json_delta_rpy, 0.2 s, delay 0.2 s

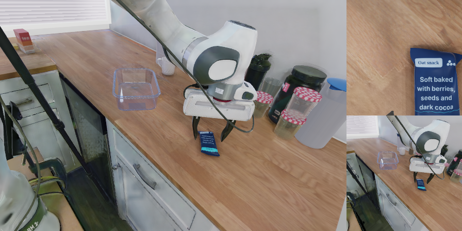R 519 -157 55, 0 0 -100, 69 -73 0, 80. Camera 76 -365 468, 61 52 -60, 70 -71 10

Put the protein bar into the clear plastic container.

{"arm": {"position": {"x": 4.2, "y": 1.4, "z": -2.5}}}
